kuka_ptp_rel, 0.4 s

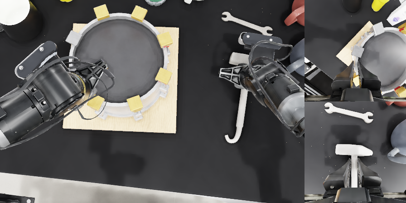R joints 16 103 -55 -22 29 40, 364 -228 13, 36 -5 -93, -9 -100 2, 16. L joints -45 87 -68 15 66 -95, 266 129 135, 26 5 -96, 70 -69 15, 9. Camera 101 -26 800, 22 2 -97, 8 -100 0

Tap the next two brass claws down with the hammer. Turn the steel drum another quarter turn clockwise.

R: PTP_REL {A1 0.49, A2 -4.90, A3 -2.60, A4 3.90, A5 5.15, A6 -7.40}
R: GRIP(0.0)
L: PTP_REL {A1 -0.10, A2 0.01, A3 0.24, A4 0.16, A5 -0.05, A6 0.12}
L: GRIP(0.0)
